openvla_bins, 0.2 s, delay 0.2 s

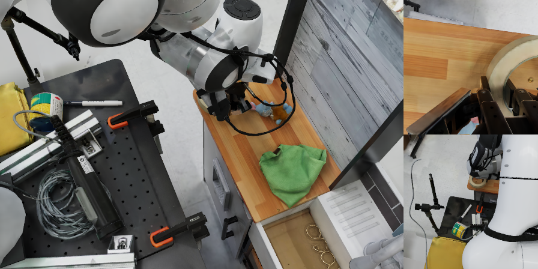R 69 -68 1031, -1 46 89, -51 -76 39, 23. Camera 923, 0 -46 -89

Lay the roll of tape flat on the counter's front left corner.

128 128 129 128 128 128 14
